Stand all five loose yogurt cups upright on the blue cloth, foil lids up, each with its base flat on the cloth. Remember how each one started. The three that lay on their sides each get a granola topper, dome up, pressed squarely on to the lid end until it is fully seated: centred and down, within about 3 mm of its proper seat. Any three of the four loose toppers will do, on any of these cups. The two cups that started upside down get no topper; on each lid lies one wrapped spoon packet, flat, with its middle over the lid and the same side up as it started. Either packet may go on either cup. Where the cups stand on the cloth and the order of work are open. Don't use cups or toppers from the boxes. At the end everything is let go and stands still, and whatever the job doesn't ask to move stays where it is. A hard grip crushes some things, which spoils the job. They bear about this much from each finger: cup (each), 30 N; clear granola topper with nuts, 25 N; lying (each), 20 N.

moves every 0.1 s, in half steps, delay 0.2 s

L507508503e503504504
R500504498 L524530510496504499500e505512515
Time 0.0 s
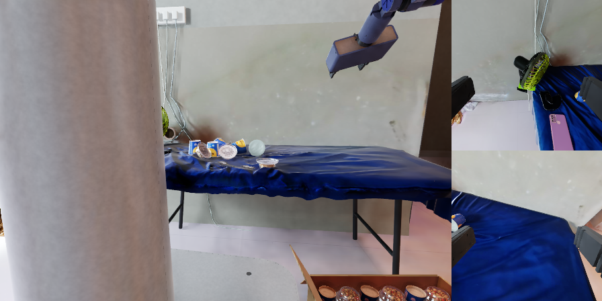C511 R595474450516537591596473494083e586452296 L381458476517534592598500482082e354446324

R500504498 L546560520491508498500e511524535
L569584530487510498500e517536550
L589604538486514499500e527542566
L606612545484516499500e531546582
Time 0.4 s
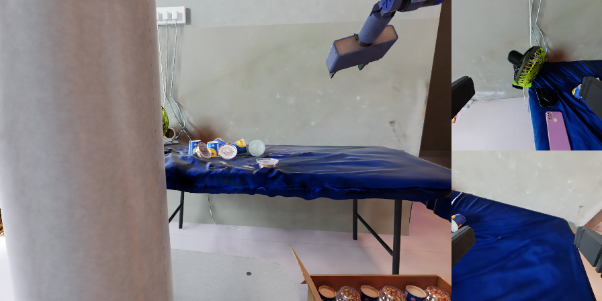C511 R595474450516537592596473494083e586452296 L388468479521538590598499478082e356449329

L623620550482520499500e536548597
L634620552482522501500e540544608
L636614552482522503500e544536614
L633608550481524508500e545528620
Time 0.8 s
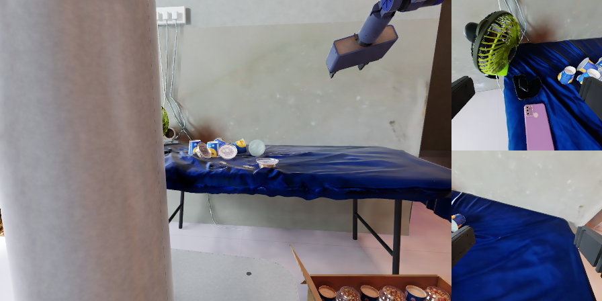C511 R595474450516537592596473494083e586452296 L412494489532550581594495466082e363459346

L627600550481524510500e547520623
L612584546486522511500e544508618
L598578545486522513500e542500616
L579564542486520513500e540492608
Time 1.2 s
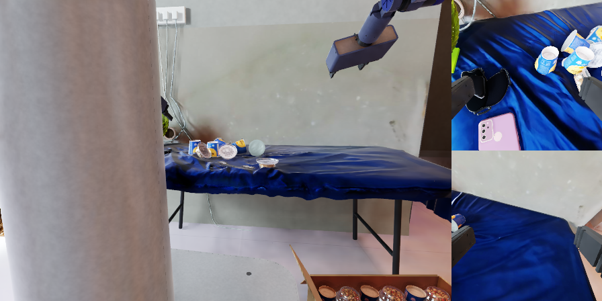C511 R595474450516537592596473494083e586452296 L440517499542562566587495450082e373464371

L563552541488516512500e537486599
L543540537492514514500e530484584
L528530529494512511500e525484567
L517520523494506509500e519486547
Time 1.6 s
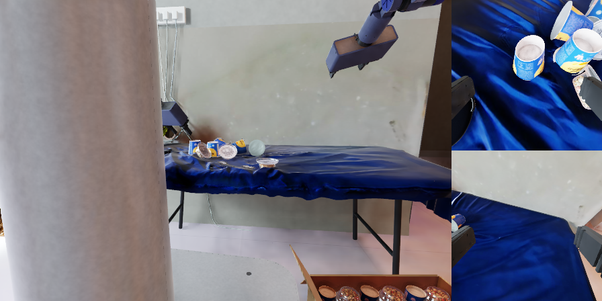C511 R595474450516537592596473494083e586452296 L457531507543572554579498439082e381463393

L507512515497502505500e509490529
L501504506e502498510
L496504499
L495504497
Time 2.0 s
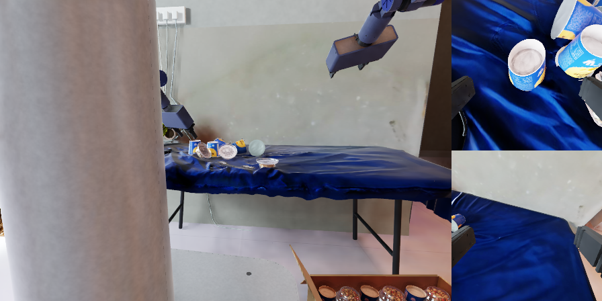C511 R595474450516537592596473494083e586452296 L461534512542576550576500435082e385460402

L495504497
L496502499
hold
L500514500498500502495
L503524504496500503495
L501518504
L506514509
